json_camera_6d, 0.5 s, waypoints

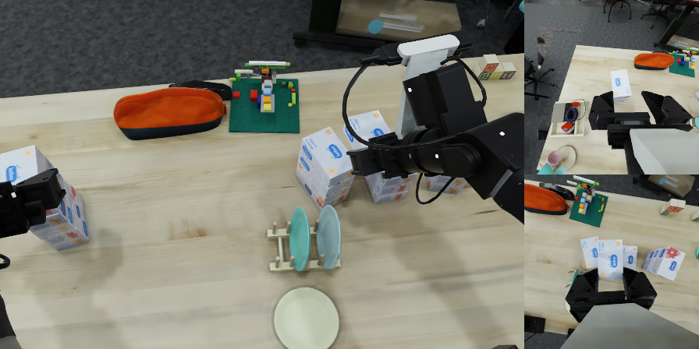R 194 -36 690, -19 -4 98, 95 -26 17, 57. L -357 13 579, -20 -35 91, 97 -20 14, 80. Camera 768, 0 -49 -87
{"right": {"position": [0.194, -0.036, 0.690], "rotation": [-0.247, -0.965, -0.085, 0.951, -0.258, 0.171], "gripper": 0.057}, "left": {"position": [-0.357, 0.013, 0.579], "rotation": [-0.133, -0.915, -0.381, 0.971, -0.198, 0.136], "gripper": 0.080}}

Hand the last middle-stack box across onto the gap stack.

{"right": {"position": [0.207, -0.036, 0.697], "rotation": [-0.176, -0.982, -0.070, 0.978, -0.182, 0.100], "gripper": 0.042}, "left": {"position": [-0.366, 0.029, 0.592], "rotation": [-0.248, -0.903, -0.351, 0.930, -0.323, 0.175], "gripper": 0.080}}
